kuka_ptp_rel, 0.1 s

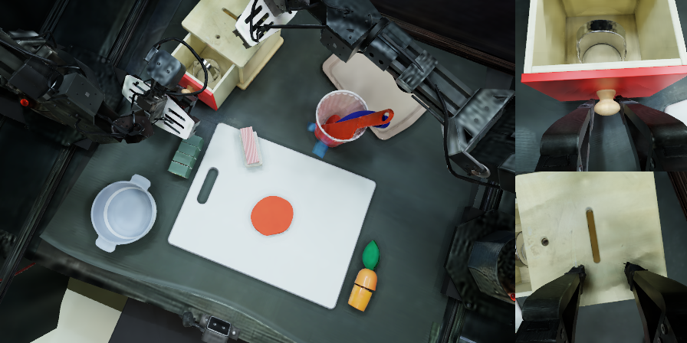R joints -23 46 -46 0 59 0, 244 152 121, 18 47 -86, 93 -37 -1, 36. L joints -16 -3 59 59 54 -137, 88 235 48, 68 -17 -71, -25 -97 -1, 21. Camera -100 15 697, 14 4 -99, 37 -93 1

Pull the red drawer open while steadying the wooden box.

R: PTP_REL {A1 0.03, A2 0.04, A3 -0.11, A4 -0.02, A5 0.07, A6 0.03}
R: GRIP(35.6)
L: PTP_REL {A1 -0.95, A2 0.09, A3 -0.12, A4 -0.62, A5 0.46, A6 -0.31}
L: GRIP(0.0)
